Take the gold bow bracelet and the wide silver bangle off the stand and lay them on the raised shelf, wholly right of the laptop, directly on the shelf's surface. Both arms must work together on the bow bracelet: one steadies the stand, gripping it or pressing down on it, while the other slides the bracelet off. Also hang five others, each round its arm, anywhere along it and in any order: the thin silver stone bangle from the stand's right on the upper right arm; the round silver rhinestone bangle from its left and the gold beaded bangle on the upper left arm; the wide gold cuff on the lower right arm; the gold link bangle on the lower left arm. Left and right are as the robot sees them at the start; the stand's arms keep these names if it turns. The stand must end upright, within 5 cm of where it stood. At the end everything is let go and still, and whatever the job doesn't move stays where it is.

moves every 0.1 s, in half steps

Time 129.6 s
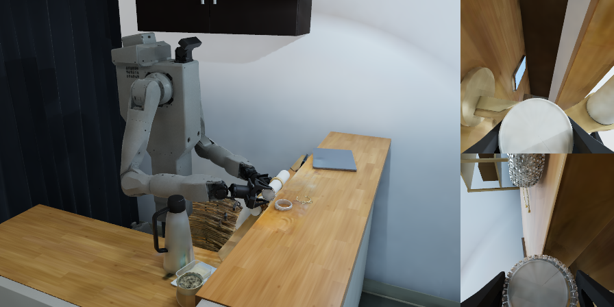C520 R543688638598517514482598503062e394694678 L550711690549513414515401493050e456701822 E500540

R510502522515500494500
R510500520511500496500
R507500514506500498500
R507500514e518512532
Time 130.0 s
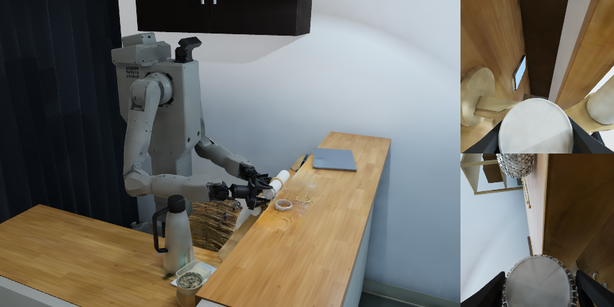C520 R544688641598514514484598509062e396696684 L550711690549513414515401493050e456701822 E500540

R509498518e521512535
R514502525
R511502524
R509502518
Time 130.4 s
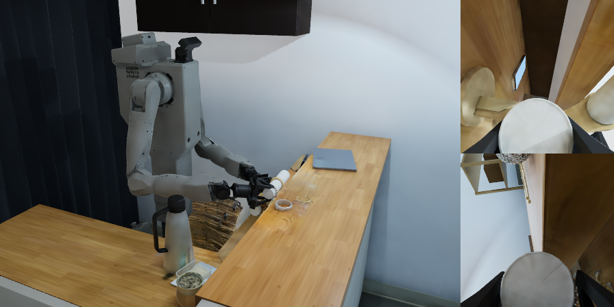C520 R546688643598514514485598510062e399698688 L550711690549513414515401493050e456701822 E500540

R509500518
R508500516e513508523
R507500512e512506521
R504502511
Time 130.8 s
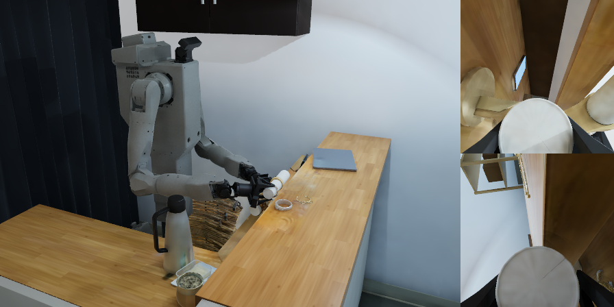C520 R547688646598514514485598510062e400699691 L550711690549513414515401493050e456701822 E500540

R502502506
R501502504
R501502504
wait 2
R501502502500500500518 L500500500500500500528
